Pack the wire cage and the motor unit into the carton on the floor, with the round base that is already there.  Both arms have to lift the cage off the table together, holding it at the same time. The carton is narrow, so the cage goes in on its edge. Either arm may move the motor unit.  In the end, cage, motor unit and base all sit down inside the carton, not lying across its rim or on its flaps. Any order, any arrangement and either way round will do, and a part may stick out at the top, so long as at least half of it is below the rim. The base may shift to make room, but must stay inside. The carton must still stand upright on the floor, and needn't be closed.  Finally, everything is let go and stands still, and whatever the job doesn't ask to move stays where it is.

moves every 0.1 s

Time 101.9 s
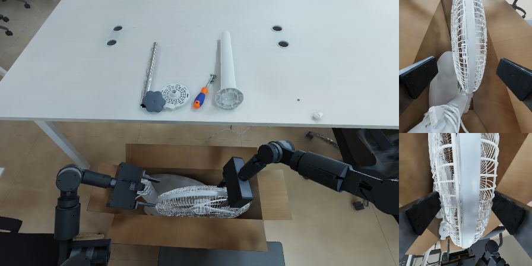C560 R520701293463591482509484402070e595599270 L454699296578562495492501400086e396682241

R500512500 L492490500
R501513500e502513505 L491489500
R501513500 L491489500
R502514500499500500460 L491489501
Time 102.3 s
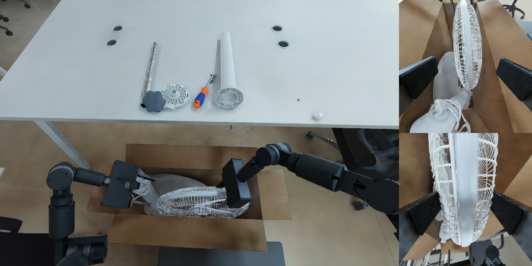C560 R519706294463591482509485402068e595603272 L451695296578562495492501400086e394680243

R501513499499500500460 L492489501
R501510499499500499460 L494492500
R501510499 L494492500
R501512499 L492490500
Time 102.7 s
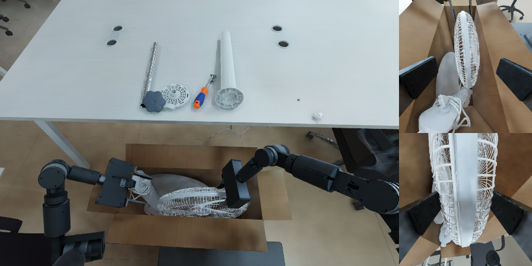C560 R520711295463591482509484402068e594606272 L448690297578562495492501400086e392678245

R501513499 L491489500
R501513499 L492489500
R501511498 L493490501
R501510499 L494492501
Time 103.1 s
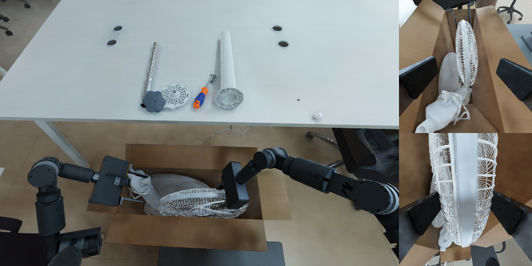C560 R520716295463591482509484402067e594610273 L445686297578562495492501400086e390675246

R501510499 L494492500
R501507498 L495495500
R501506499 L498498500
R501507499
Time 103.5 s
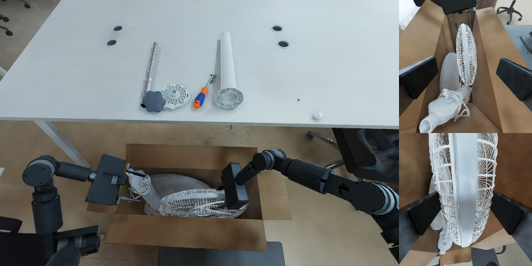C560 R520719295463591482509485402067e593612273 L444684297578562495492501400086e389674247

R501508498
R501507499
R501506499
R501506498
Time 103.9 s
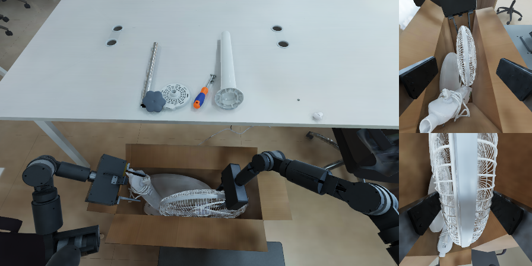C560 R520721295463591482509485402067e593614273 L444684297578562495492501400086e389674247

R501506498e504506502
R501505499e504506502
R501504499
R501504498
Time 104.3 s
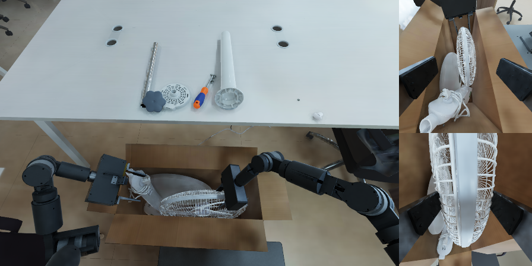C560 R520723295463591482509485402067e594617274 L444684297578562495492501400086e389674247

R501504499 Le505501502
R501503499 Le505501502
R501503498
R501503499
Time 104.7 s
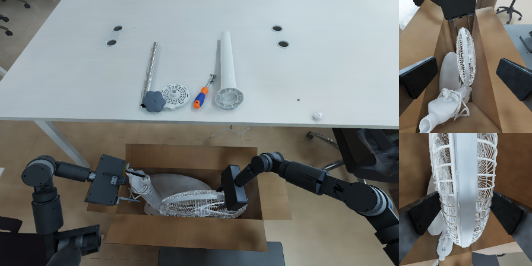C560 R520724295463591482509485402067e594617274 L444684297578563494492501400086e390674247

R501503499
R501503498
R501503499
R501503499
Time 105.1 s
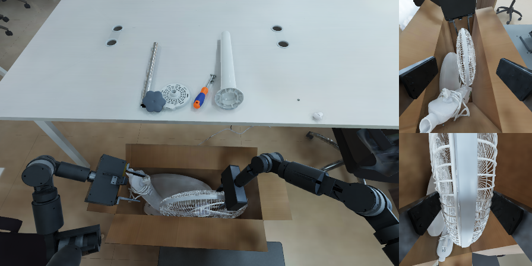C560 R520725295463591482509485402067e594618274 L444684297578562495492501400086e390674247

R501503498
R501503499
R501503499
R501503499
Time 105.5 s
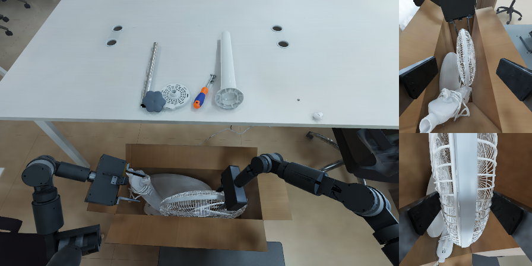C560 R520726295463591482509485402067e594619274 L444684297578562495492501400086e390674247

R501502499e504504502
Re504503502
R501501498
hold
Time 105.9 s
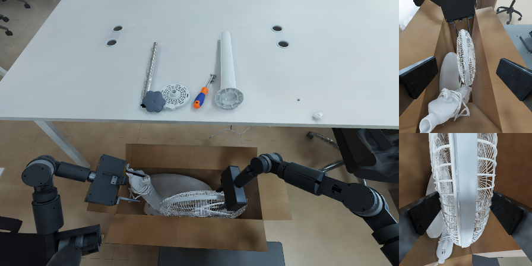C560 R520727295463591482509485402067e594620274 L444684297578562495492501400086e390674247

hold
R500500499500501500520
R500500499500501500520
R500500500500500500512
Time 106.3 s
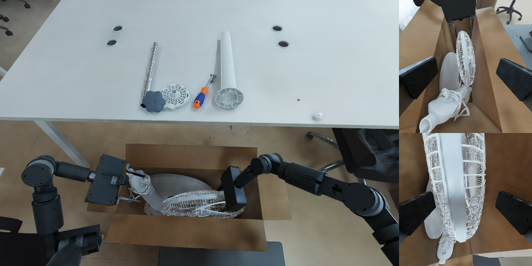C560 R520727294464591482508484402087e594620274 L444684297578562495492501400086e390674247

hold
hold
hold
R503494501
R504489502
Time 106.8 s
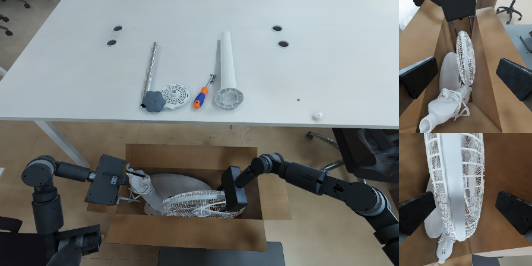C560 R521725294464591482509484402087e595619274 L444684297578562495492501400086e390674247

R505487504
R505487504
R505487503
R505487503
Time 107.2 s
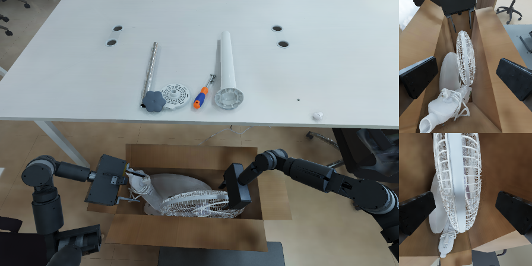C560 R523720295464591482509484402087e597614275 L444684297578562495492501400086e390674247

R505489503
R504489503
R505487503
R505487503
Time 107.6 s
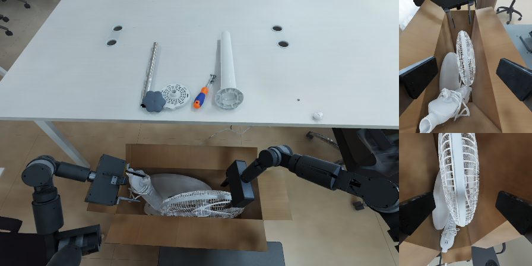C560 R525715296464591482509484402087e600610275 L444684297578562495492501400086e390674247

R505487504
R505487504
R505487503
R504489503
